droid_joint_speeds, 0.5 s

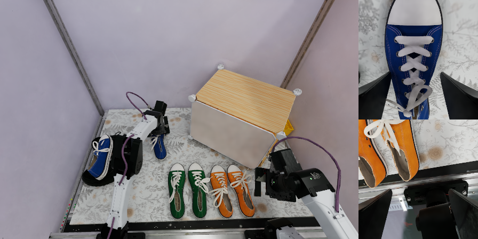R joints 10 49 54 -76 5 21, 130 -282 170, 33 -3 -94, -18 -98 -4, 86. L joints -16 137 116 -45 -12 -24, 519 177 52, 46 9 -88, 19 -98 -1, 74. Camera -110 64 894, 66 -1 -75, -2 -100 0

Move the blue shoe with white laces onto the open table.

[0.00, 0.00, 0.00, 0.00, 0.00, 0.00, 0.00, 0.01, -0.06, 0.21, -0.27, 0.01, 0.01, 0.13]
